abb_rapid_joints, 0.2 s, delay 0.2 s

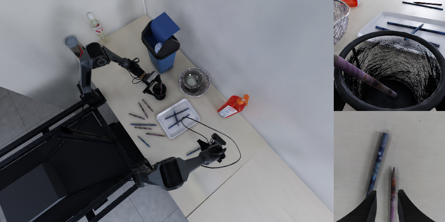R joints -11 114 -77 2 53 -27, 371 -426 55, 5 -3 -100, 10 -99 3, 25. L joints -5 122 -57 81 -60 -28, 373 64 67, 23 -88 -41, -97 -26 0, 86. Camera 191 -265 911, 16 21 -97, 79 -61 0
T_ROB_R: MoveAbsJ [-10.7,114.4,-77.4,2.0,52.9,-27.1], vmax, fine, tool0;
T_ROB_R: g_MoveTo 25.0;
T_ROB_L: MoveAbsJ [-4.9,122.5,-56.6,81.1,-59.6,-28.5], vmax, fine, tool0;
T_ROB_L: g_MoveTo 85.9;

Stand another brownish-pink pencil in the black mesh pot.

T_ROB_R: MoveAbsJ [-11.9,117.7,-82.1,1.7,58.4,-27.5], vmax, fine, tool0;
T_ROB_R: g_MoveTo 25.7;
T_ROB_L: g_MoveTo 69.7;
